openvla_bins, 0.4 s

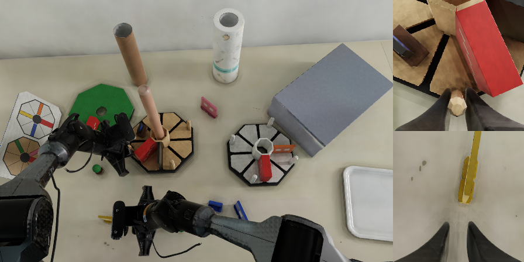R -158 241 795, -47 35 81, -2 -92 39, 17. L -191 56 859, 38 20 90, 42 83 -37, 13. Camera 865, -2 -39 -92

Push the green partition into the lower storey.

179 123 105 156 130 158 43 128 128 128 128 128 128 0
